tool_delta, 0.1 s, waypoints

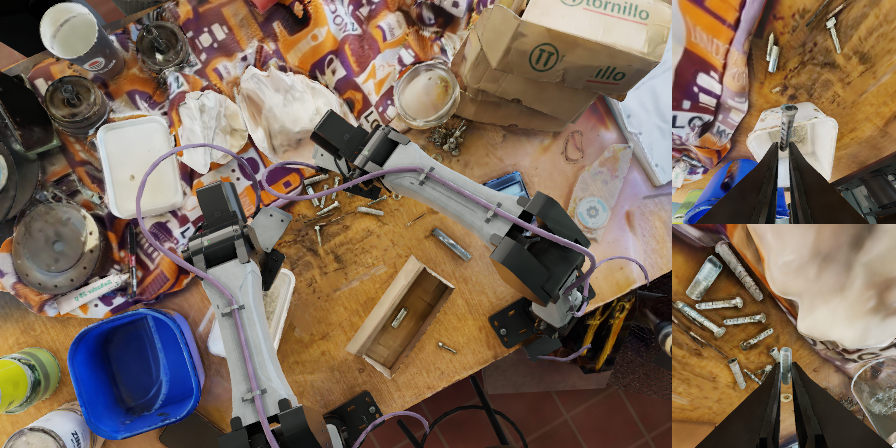R 55 902 133, -2 100 7, 29 -6 96, 11. L -137 844 -40, 0 99 -14, 90 -6 -43, 10. Camera 948, 0 100 4, 100 0 0

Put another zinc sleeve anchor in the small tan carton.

R467452433500503462489 L455521509505510495490
